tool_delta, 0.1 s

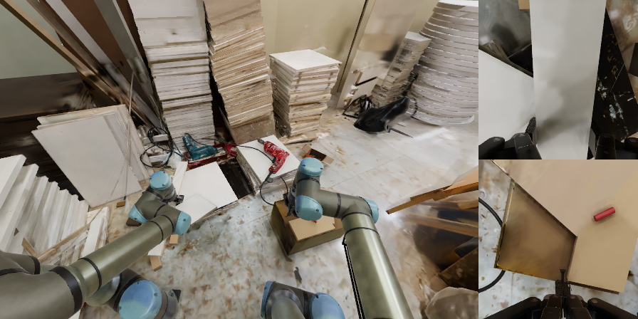R 245 748 405, 0 100 0, 47 0 -88, 3. L -342 848 524, -17 94 29, -98 -18 1, 56. Camera 987, 1 71 70, 100 -2 0

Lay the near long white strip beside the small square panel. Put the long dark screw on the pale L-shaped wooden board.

R576513500500500519498 L467427485494504480459
